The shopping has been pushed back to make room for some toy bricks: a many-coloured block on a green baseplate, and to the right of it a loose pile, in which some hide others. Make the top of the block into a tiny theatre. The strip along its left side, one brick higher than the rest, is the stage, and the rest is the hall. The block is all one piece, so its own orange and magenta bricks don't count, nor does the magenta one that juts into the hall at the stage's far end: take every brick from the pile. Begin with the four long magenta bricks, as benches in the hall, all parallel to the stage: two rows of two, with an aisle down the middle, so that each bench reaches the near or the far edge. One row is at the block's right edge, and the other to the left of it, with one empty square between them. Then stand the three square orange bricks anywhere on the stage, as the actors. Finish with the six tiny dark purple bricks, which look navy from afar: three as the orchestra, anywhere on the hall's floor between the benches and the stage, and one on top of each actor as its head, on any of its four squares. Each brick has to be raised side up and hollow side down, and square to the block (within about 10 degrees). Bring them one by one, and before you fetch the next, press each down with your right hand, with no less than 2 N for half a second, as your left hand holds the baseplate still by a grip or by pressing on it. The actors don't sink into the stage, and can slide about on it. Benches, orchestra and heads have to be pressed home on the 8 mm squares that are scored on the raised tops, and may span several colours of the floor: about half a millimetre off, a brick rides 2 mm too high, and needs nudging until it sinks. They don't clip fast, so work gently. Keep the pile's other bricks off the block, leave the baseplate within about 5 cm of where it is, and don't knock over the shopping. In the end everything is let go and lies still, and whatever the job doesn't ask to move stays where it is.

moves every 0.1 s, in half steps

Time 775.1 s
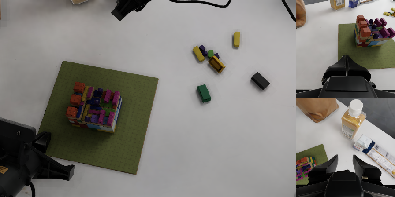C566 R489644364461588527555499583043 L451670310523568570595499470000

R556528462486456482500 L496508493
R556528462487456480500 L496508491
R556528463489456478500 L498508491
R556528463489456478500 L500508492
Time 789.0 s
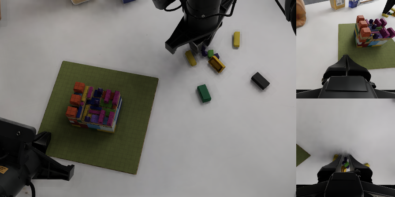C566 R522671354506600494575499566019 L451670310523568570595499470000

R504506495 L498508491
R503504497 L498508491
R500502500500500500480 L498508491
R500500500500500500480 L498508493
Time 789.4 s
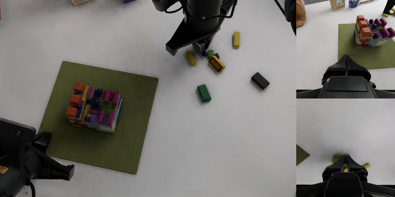C566 R522671354507600494575499566006 L451670310523568570595499470000

R500500500500500500493 L496508493
R500500500500500500494 L498508491
R500500500500500500494 L498508491
R500500500500500500494 L498508491
L496508491
L498508491
L498508491
L498508493
L498508493
L498508491
L498508491
L498508491
L498508491
L498508491
L498508493
L496508493
L496508491
R500490500 L498508491
R501478498 L498508491
R496472499512502509494 L498508491
R489468501526502518494 L498508491
R485468502535502524494 L500508492
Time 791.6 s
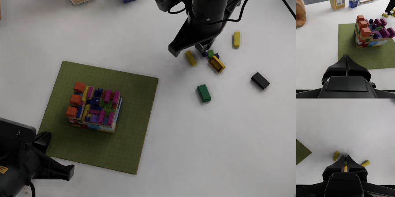C566 R522669353503600500575498566006 L451670310523568570595499470000

R477470508540502528494 L498508493
R469470506542500528494 L498508493
R465470505542500530494 L498508491
R460472501542498530494 L498508491
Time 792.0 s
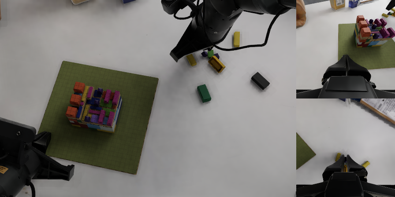C566 R520666353489597521577495564006 L451670310523568570595499470000

R456472500541498532494 L498508491
R451474499541496532494 L498508493
R447474498540496534494 L498508491
R443476497540494534494 L496508491
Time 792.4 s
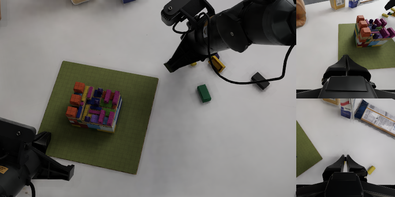C566 R514664351473588540576494565006 L451670310523568570595499470000

R443476495538494535494 L498508491
R441478494538492535494 L498508493
R438480493537492537494 L498508493
R436486491537490537494 L496508491
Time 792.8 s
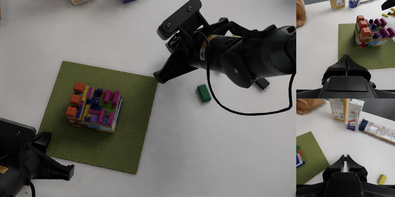C566 R506663350457572554575496566006 L451670310523568570595499470000

R439494489536490537494 L498508491
R444498491534492536494 L498508491
R453500491530494535494 L498508493
R464496494524496527494 L498508493
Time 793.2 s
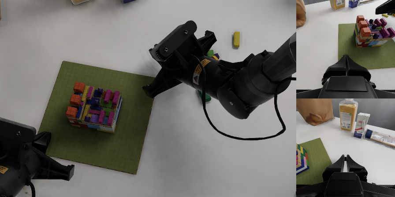C566 R498665348443554562573498568006 L451670310523568570595499470000

R474498497517498521494 L498508491
R480502499512498516494 L498508491
R484506498509498513494 L498508491
R485508496508498510494 L498508491
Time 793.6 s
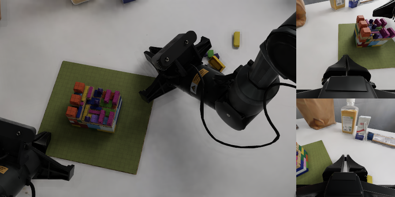C566 R496667348439545565573499569006 L451670310523568570595499470000

R487508496506498508494 L498508491
R488508497505498505494 L496508493
R490504499 L498508493
R491498502 L498508491
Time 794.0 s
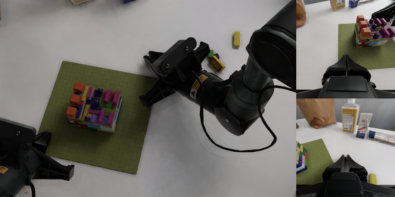C566 R496670348438544565573500569006 L451670310523568570595499470000

R489492501 L498508491
R489490501 L496508491
R489490501 L498508491
R489492501 L498508491
R491492502 L498508493
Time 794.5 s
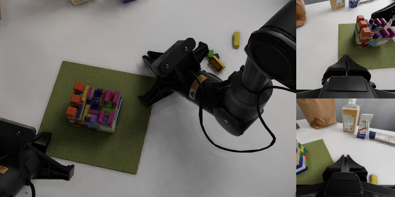C566 R495669348438543565572500569006 L451670310523568570595499470000

R495494503 L498508493
R498496501 L498508491
L498508491
L498508491
L498508493
L498508491
L498508491
L498508491
L498508493
L496508491
L496508491
L498508491
L498508493
L498508493
R500500500500500500514 L498508491
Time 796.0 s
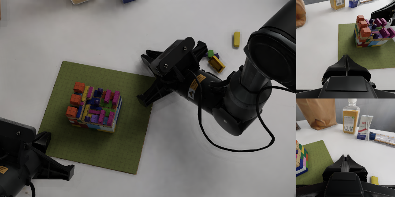C566 R494669348437542565572500569007 L451670310523568570595499470000

R500500500500500500508 L498508491
R500500500500500500505 L498508491
L498508491
L498508491
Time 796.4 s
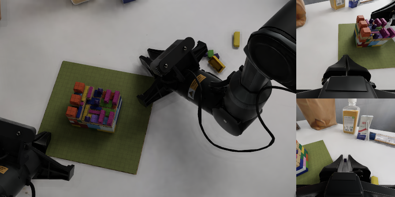C566 R494668348437542565572500569014 L451670310523568570595499470000

L498508491
L498508493
L498508493
L498508491
R502490501 L498508491
R502478501 L498508491
R504478499489500489500 L498508491
R507488498477500477500 L498508491
R507500496467500468504 L498508491
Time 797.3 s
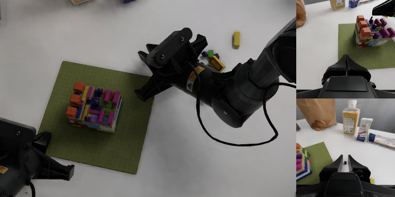C566 R494664348440549563572500569015 L451670310523568570595499470000

R507504496466500466500 L498508491
R508504494466500466500 L498508491
R508504492466498466500 L498508493
R510502492464500465500 L498508493
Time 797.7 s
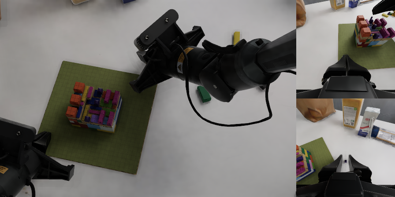C566 R494664348450569552572500569017 L451670310523568570595499470000

R510502492464498465500 L498508493
R512502493464498463500 L498508491
R514502494466500464500 L498508491
R515502492466498464500 L498508491
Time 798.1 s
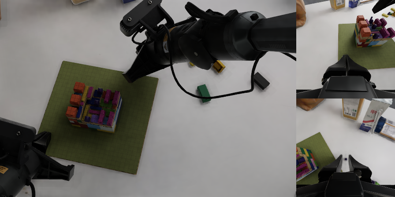C566 R494663348464585538572500569017 L451670310523568570595499470000

R515504492466498466500 L498508491
R513510489464498463500 L498508491
R516512488464498463500 L498508491
R516514486464498463500 L498508491
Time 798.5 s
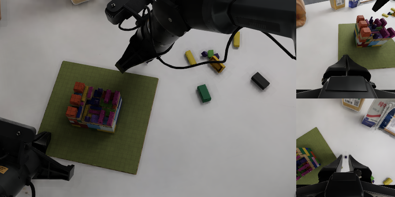C566 R494662347479595522572500569017 L451670310523568570595499470000

R516514486464498463500 L498508491
R516512488474498474500 L498508493
R515510490484498483500 L498508493
R515508492492498492500 L496508491
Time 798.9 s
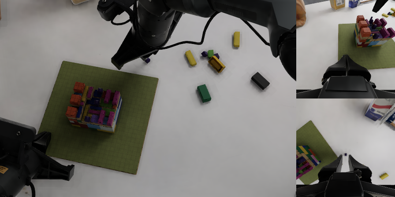C566 R495663347490599511572499570017 L451670310523568570595499470000

R510508494495498495500 L498508491
R509506496 L498508491
R508506494 L498508493
R507504496 L498508493
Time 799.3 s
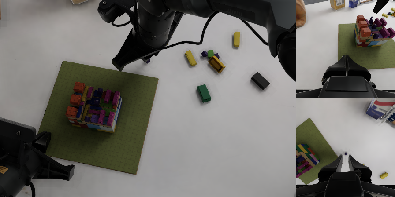C566 R496664346492599510571499570017 L451670310523568570595499470000

R505502497 L498508491
L498508491
L498508491
L496508491
L496508491
L498508493
L498508493
R499512504 L498510493
